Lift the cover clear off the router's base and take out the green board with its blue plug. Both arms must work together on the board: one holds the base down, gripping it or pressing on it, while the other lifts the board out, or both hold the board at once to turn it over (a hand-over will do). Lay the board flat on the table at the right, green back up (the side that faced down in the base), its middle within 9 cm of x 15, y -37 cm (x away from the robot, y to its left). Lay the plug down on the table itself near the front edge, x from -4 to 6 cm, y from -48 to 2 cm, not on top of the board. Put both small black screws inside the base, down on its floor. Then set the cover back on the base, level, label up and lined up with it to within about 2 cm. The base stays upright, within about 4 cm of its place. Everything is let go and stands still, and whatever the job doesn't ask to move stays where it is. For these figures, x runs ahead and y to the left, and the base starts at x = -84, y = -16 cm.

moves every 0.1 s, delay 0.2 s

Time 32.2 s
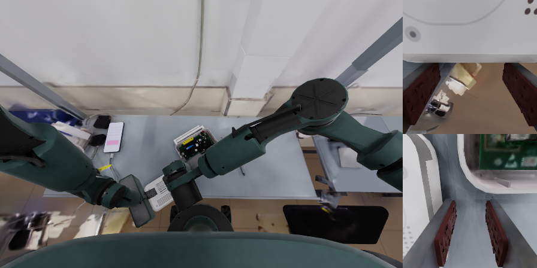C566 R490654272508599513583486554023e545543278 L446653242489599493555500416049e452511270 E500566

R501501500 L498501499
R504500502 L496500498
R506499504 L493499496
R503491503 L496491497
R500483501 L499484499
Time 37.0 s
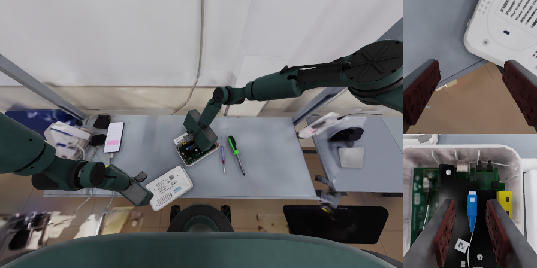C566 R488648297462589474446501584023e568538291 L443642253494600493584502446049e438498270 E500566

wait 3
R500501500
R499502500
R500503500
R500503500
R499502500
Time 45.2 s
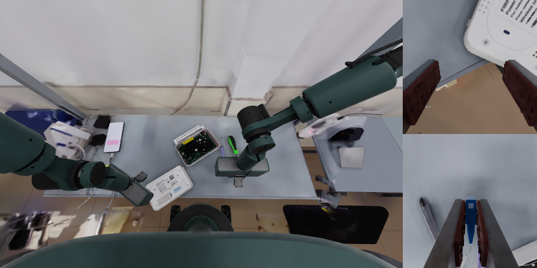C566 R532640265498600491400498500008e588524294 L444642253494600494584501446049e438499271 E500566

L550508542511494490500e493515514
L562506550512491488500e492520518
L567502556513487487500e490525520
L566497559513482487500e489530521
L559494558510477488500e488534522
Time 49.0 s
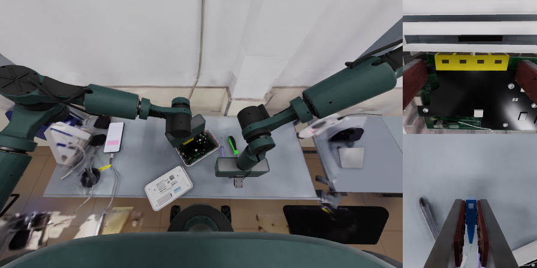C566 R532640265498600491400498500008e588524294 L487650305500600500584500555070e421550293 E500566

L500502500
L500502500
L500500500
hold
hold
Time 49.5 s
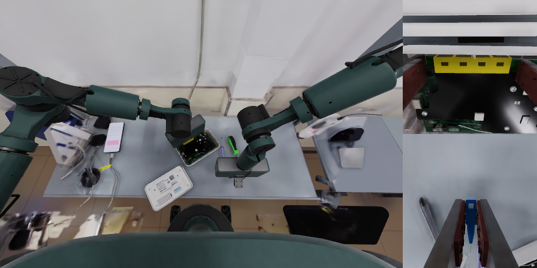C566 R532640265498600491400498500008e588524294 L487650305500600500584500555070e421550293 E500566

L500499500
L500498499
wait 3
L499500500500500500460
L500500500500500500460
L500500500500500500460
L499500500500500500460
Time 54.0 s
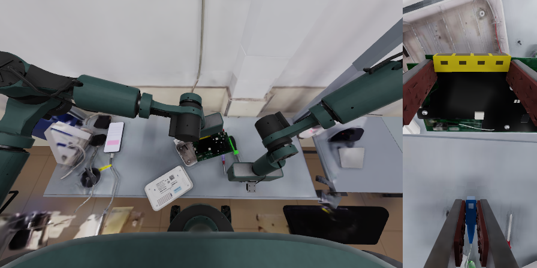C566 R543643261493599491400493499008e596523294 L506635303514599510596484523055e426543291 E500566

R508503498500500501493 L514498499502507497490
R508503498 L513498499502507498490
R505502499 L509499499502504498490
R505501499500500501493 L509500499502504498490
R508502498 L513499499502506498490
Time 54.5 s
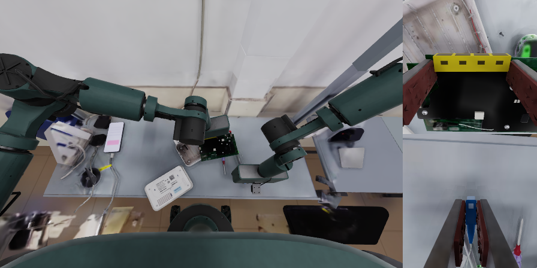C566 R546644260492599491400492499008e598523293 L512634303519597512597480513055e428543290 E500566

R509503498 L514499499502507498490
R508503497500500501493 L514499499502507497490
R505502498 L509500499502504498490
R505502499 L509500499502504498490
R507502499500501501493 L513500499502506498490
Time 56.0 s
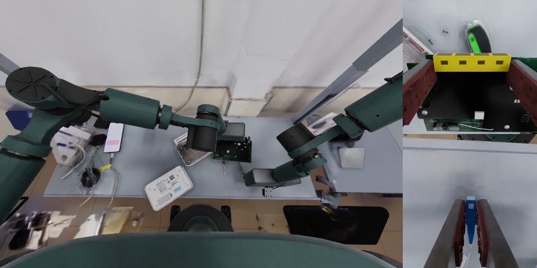C566 R556648258488599491401488500007e605523293 L529634302533593514593470481055e435547288 E500566

R502501499 L504500500
R502502499 L503500500501501500490
R503504499 L504500500501502500490
R502504500 L504501500501502499490
R502503500 L504501500
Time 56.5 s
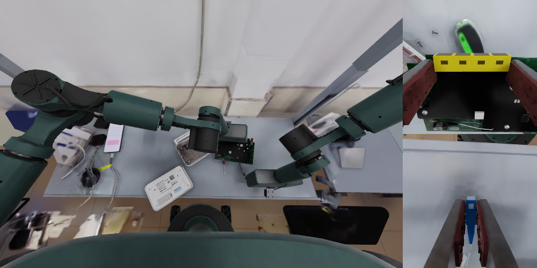C566 R558649257487599491401487500008e607524293 L532634302535593514592469476055e436548288 E500566

R502503499 L503500500500502499490
R502503499500500501493 L503500499
R502502500 L503500499501501500490
R501502500 L502500500
R501502499 L502500500500501499490
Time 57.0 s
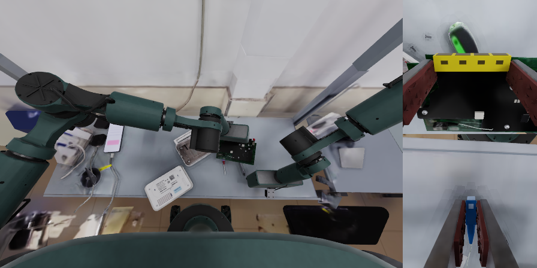C566 R559650257487599491401487500008e608526293 L534634301537592514591468473055e436549287 E500566

R501502499 L502500500
R501502500 L502501500500501500490
R501502500 L503500500501502500490
R501502500 L503500500
R502502500 L502500500
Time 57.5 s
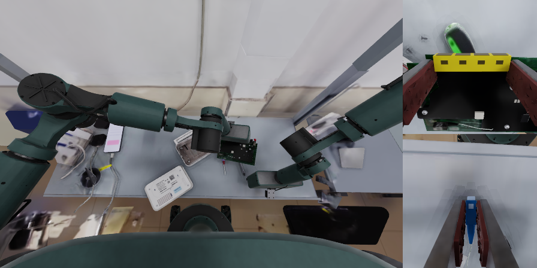C566 R559651256486599491401486500008e608527294 L535634301538592514590467471055e437549287 E500566

R502502499 L502500500500501499490
R501502499 L502501500
R501502500 L502501499500501500490
hold
hold
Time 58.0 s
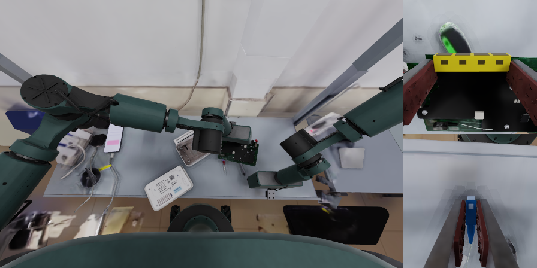C566 R560652256486599491401486500008e609528294 L536634301539591514589467470055e437550287 E500566

hold
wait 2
R500499500499500500531
R500498500500500500531
R500492500500500501519
R500485500
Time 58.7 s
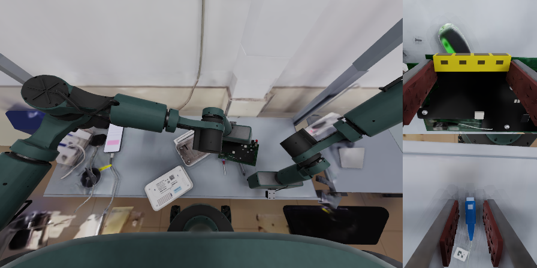C566 R560652256487599491401487500036e611527293 L536634301539591513589467469055e437550287 E500566

R505482501499505506500
R510482501498509512500
R512482501498511515500
R512481501498512515500
R512481501497511514500
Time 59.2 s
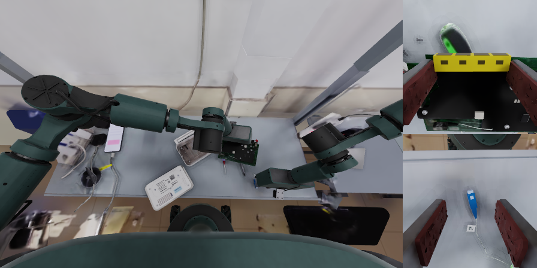C566 R564642256467594491406469514038e630521284 L536634301539591513589467469055e438550287 E500566

R512482502497511514500
R512482502498512515500
R512481502498512515500
R507489502499506508500e510487483
R502497502
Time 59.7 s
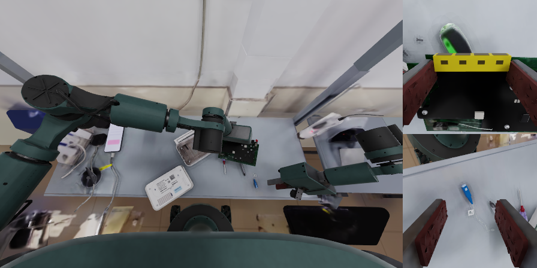C566 R569633256443582495421448533038e651516270 L536634301539591513589467469055e438550287 E500566

hold
hold
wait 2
R499500500499501500500e500501500
R498500499497503501500e500501501
R496500497495506502500e499502502
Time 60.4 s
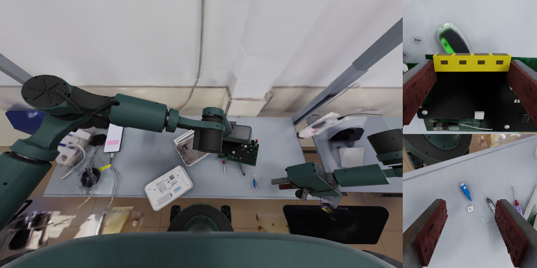C566 R570632257442582496422447534038e652514267 L536634301539591513589467469055e437550287 E500566

R495500496491509503500e497502504
R494499495487513503500e496503505
R492498494487513504500e496504506
R491498494484516505500e495505507
R491498494481518504500e495506508
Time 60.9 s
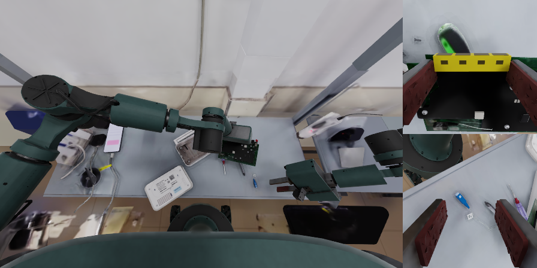C566 R566631254436577494434450556038e651515269 L536634301539591513589467469055e437550287 E500566

R490498495480519505500e494506508
R489497497479520505500e493507509
R490497499477522505500e493507509
R490496501476523506500e493508509
R491497503475524506500e492509510
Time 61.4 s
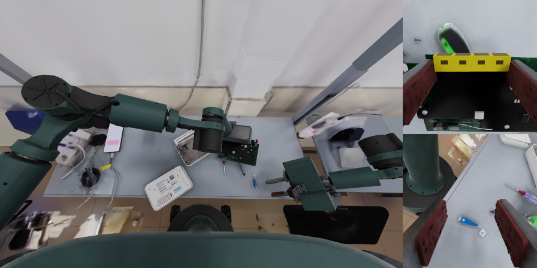C566 R561630253426567492467475591038e648519273 L536634301539591513589467469055e437550287 E500566

R491497505475523506500e492509510
R492497507474523506500e492509509
R494497510474523506500e492509509
R495497512475523507500e492509509
R497497513476523508500e491510509
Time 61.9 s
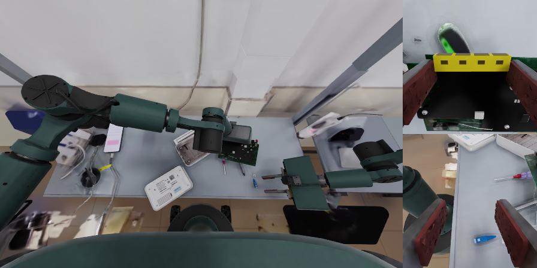C566 R556628258416554500518527595038e643524278 L536634301539591513589467469055e437550287 E500566

R498498514476522508500e491510508
R499498515477520508500e492509507
R501498515478519508500e492508507
R502499515479518508500e492509506
R502498515481516508500e493509506
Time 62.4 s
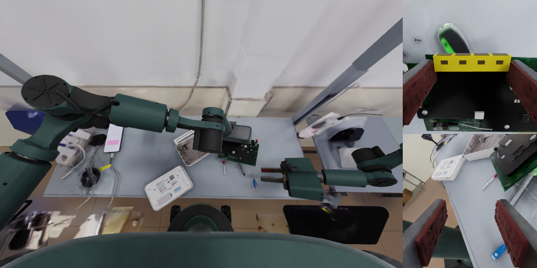C566 R556627267412545514542563565038e639529282 L536634301539591513589467469055e438550287 E500566

R503498514483515508500e493508505
R504498513484513509500e494509505
R504499511486511508500e495508504
R503499509488510507500e495507504
R502498508490508506500e495506503
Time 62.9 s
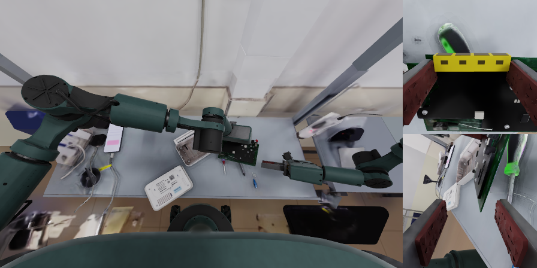C566 R559626276411538526545585529038e636533285 L536634301539591513589467469055e438550287 E500566

R502498506492506505500e497504502
R501499503494504504500e498504502
R500499500496502503500e498502501
R499499499497501502500e499501500
R499500498
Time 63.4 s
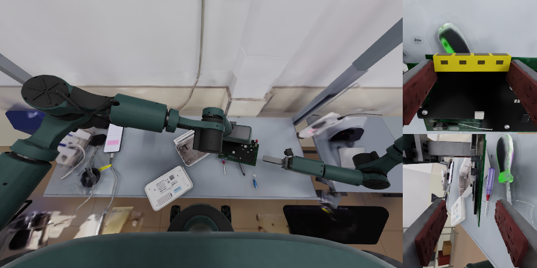C566 R560626279412534532541590514038e634535286 L536634301539591513589467469055e438550287 E500566

R498500498
R498499498
R499499498
hold
L508495498501500500490
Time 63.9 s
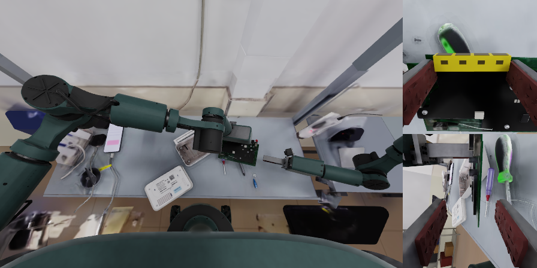C566 R560626279412535532540591513038e634536286 L536634301539591513589467469055e438549286 E500566

L515490495
L518488493
L518489494500501499490
L514491495
L510494496
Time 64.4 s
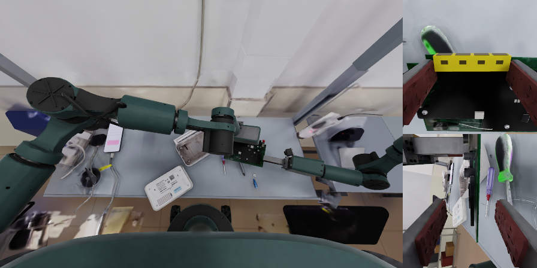C566 R560626279412535532540591512038e634536286 L544629299540591514589466468055e443548284 E500566

L505497498
hold
hold
hold
hold
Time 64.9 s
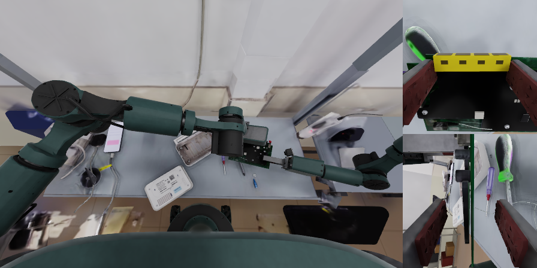C566 R560626279412535532540591512038e634536286 L546628298540591514588466468055e446548283 E500566

hold
hold
hold
R500500500500500500462
R500500500500500499462
R500500500500500500478
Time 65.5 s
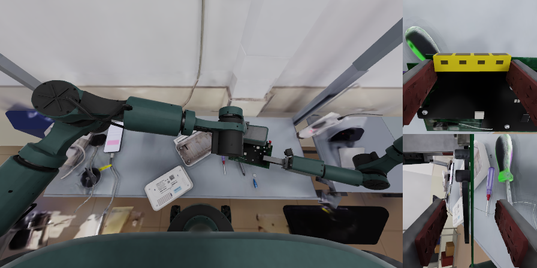C566 R560626279412535532540591512022e634535286 L546628298540591514588466468055e446548283 E500566

R500500500500500500494
R500500499500500500494
R500500500500500500494
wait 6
L500500500500500500516
L500500500500500500516
L500500500500500500511
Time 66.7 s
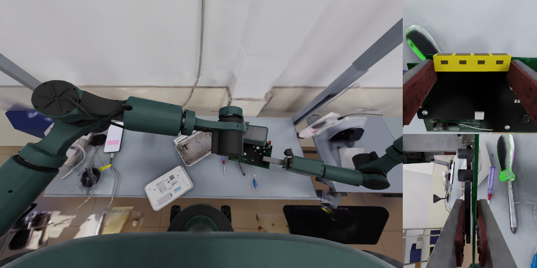C566 R560626279412534532540591513007e634535286 L546628298540591513589466468059e445548283 E500566

hold
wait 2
L497486499
L495471498
L481466506500506505500
L466466512499513510500
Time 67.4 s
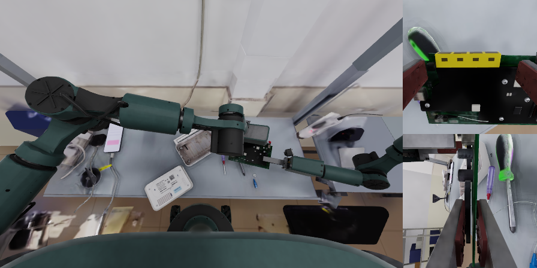C566 R560626279412535532540591512007e634535286 L545622297540591514588466468070e444545284 E500566

L460468514498513511500
L459469514498513510500
L477483508499507505500
L496496502
hold
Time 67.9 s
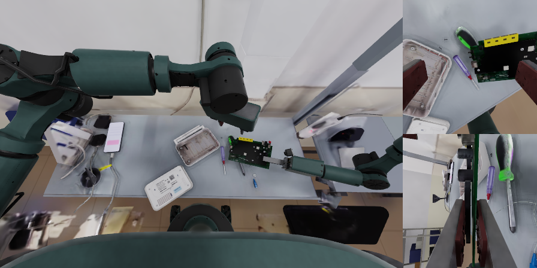C566 R560626279412535532540591513006e634535286 L527606304526596505584480450070e437537286 E500566

hold
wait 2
L498502500e500501500
L493507498500501502500e498501501
L486513496501502504500e495502502
L480518493502503506500e491503504
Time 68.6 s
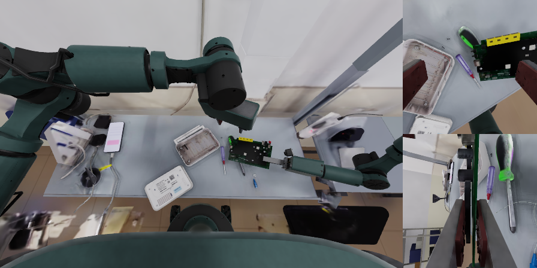C566 R560626279412535532540591512006e634535286 L526608303525597504584480449070e435536287 E500566

L474523490503504507500e489504505
L468527486503504507500e485505507
L462530483503505508500e483506507
L457532480502506509500e482508507
L453533476502507509500e480508507
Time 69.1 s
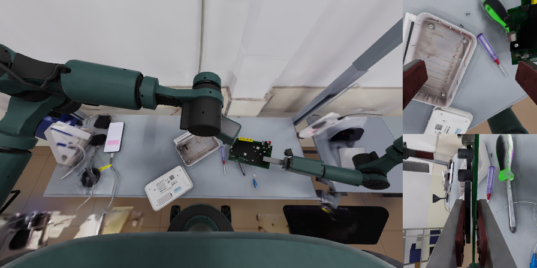C566 R560626279412535532540591512006e634535286 L510621296512599507581494442070e429539290 E500566

L451532473501508508500e479508506
L448530468500508508500e478509506
L447528464499508507500e478510505
L447524461498509506500e478510504
L448519458497509506500e478510504
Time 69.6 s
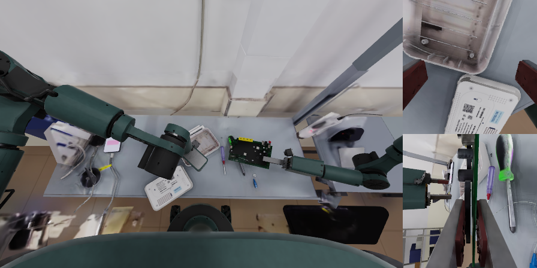C566 R560626279412535532540591512006e634535286 L483638279498600508572507431070e418543293 E500566

L450515457495508505500e479510503
L453511456495507503500e479509502
L458506458495506502500e481508501
L463502461494506501500e483507501
L469499466495504501500e485506500
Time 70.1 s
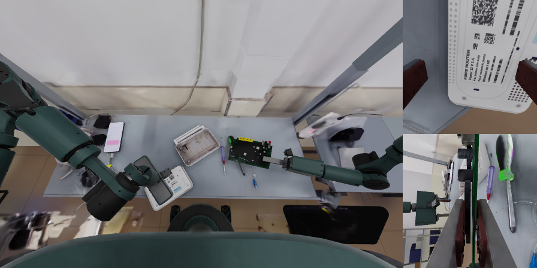C566 R560626279412535532540591512006e634535286 L456645256490600501560507420070e407548294 E500566

L475498472496503501500e489506500
L483498480496503500500e492504500
L491499489e495502500
L497500496e499501500
hold
